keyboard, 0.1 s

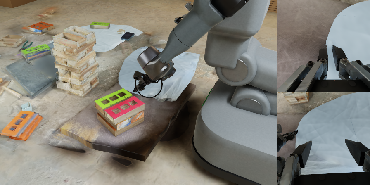R 194 630 1424, -58 80 14, 42 14 90, 70. L -32 869 1270, -56 75 35, 34 -18 92, 11. Camera 927, 0 57 82, 100 0 0

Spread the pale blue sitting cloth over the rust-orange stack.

L> a1 r3 w2 x11
